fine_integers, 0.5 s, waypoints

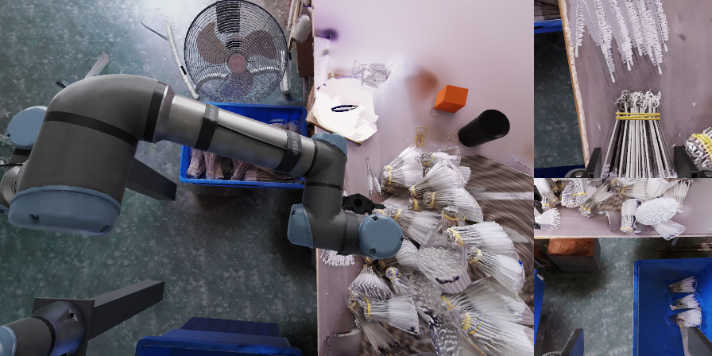R 371 -301 1079, 45 1 -89, 2 -100 0, 87. L 753 25 698, 1 0 -100, 100 -10 1, 64. Camera 555 6 1493, -1 23 -97, 100 4 0
37062,-30075,107914,-30473,-274,-7304,8692,75305,2468,69841,23220,21045,136,6420

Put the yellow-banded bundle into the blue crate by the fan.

37062,-30076,107918,-30473,-274,-7305,8760,75239,2618,68751,23272,21083,8,1210
